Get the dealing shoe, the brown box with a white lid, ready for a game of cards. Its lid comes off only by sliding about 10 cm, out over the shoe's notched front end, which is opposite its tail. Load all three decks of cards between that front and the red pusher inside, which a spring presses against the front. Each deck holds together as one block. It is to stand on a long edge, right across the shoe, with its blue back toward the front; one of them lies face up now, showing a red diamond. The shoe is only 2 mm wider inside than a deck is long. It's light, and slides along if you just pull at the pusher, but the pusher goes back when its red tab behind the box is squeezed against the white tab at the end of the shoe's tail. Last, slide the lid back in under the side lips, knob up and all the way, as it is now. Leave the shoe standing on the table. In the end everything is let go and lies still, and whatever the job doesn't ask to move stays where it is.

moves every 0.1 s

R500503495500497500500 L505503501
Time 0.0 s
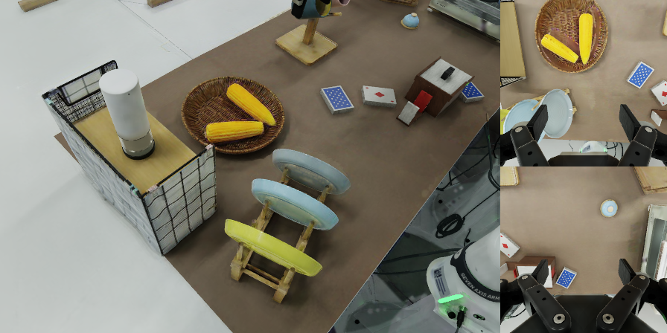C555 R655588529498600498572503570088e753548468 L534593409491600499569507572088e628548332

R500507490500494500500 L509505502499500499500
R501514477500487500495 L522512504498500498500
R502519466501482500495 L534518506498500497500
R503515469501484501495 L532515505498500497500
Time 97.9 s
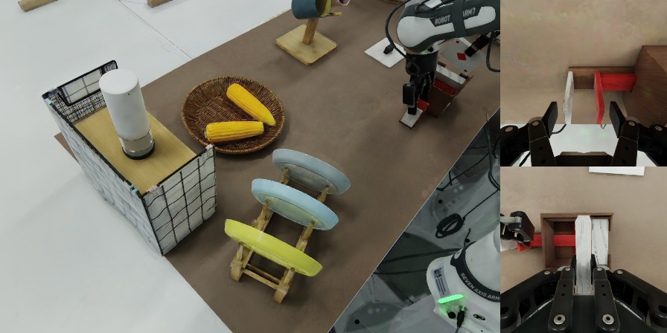C555 R659638452484598515568499573018e786548431 L630668426530591471569501573068e638550343

R499514501501499503490 L498505496501501500482
R499513502501500503490 L496503493501501500482
R499511502501500503490 L495502492501501500484
R498510502501500503490 L493502490501501500487
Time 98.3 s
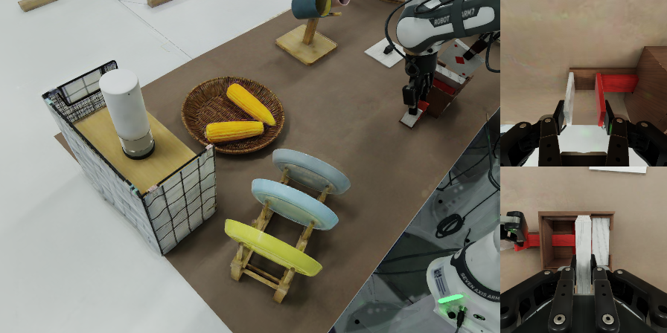C555 R659641452484598516568499573018e785548431 L629669426529591471569501573050e638550343

R498508502501500503490 L491501489501500499488
R498508502501500503490 L490501488501500499487
R498506502501500503490 L492502488501500499483
R498505502501500503490 L495502489502501499484
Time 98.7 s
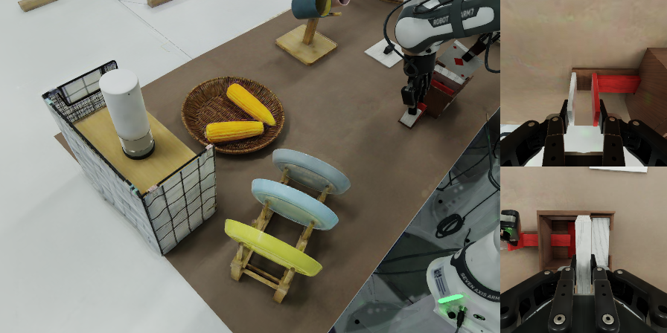C555 R659642452484597516568499573018e785548431 L628669425529591471568502573031e638550343

R498504503501499503490 L495502490502501499462
R498504503501499503490 L500503492502501498476
R499504502 L501503494502502498479
R500502501 L503503494502502498486
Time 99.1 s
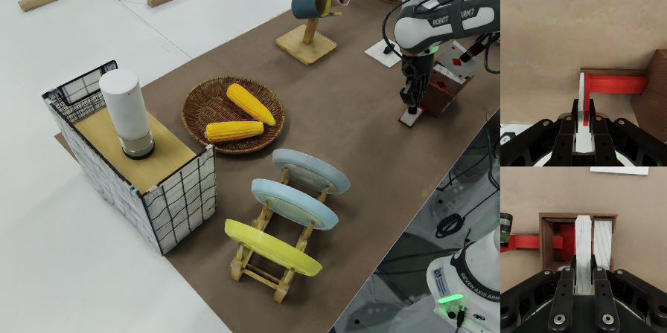C555 R659643453482597516568500573018e785548431 L626669424528591471568502573014e638549342

L503503494502502498486
L503503494501501498486
L503503494
R501499499 L503503494
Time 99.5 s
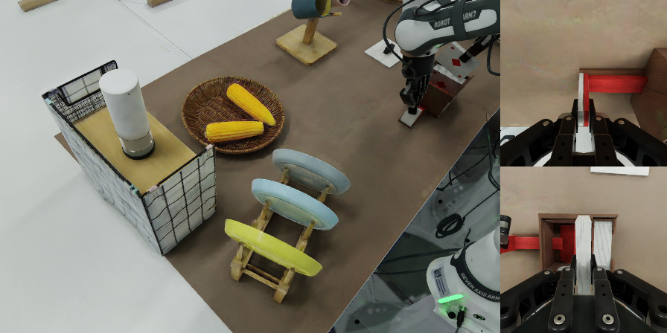C555 R659643453482597516568500573018e785548431 L626669424529592473569500573014e638549341

R502499499 L502503495
R502499500 L502503495
R502499500 L502503496
L502503496
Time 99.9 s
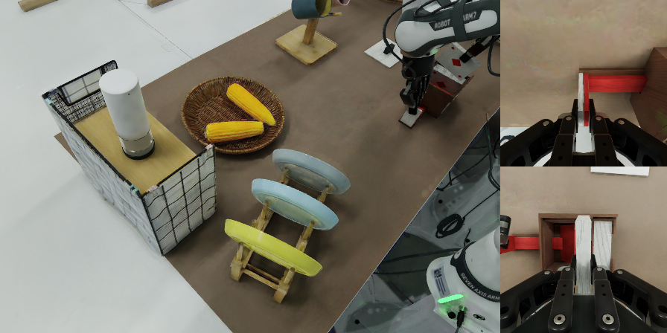C555 R659643453481597517568500574018e785548431 L626669424529592473569499573014e638549341

L502503496
L502503496
L502503496
L502503496
